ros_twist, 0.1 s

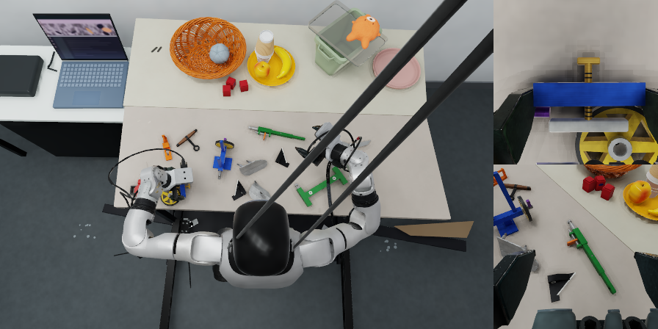R 326 -144 192, 57 66 -49, 77 -64 3, 82. L 215 259 14, 4 -32 -95, -98 -19 2, 76. Camera -37 39 1046, 31 0 -95, 1 -100 1

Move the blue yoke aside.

right_twist: {linear: {x: 0.000, y: 0.000, z: 0.000}, angular: {x: 0.00, y: 0.00, z: 0.00}}
right_gripper: {position: 0.082}
left_twist: {linear: {x: 0.000, y: 0.000, z: 0.000}, angular: {x: 0.00, y: 0.00, z: 0.00}}
left_gripper: {position: 0.035}
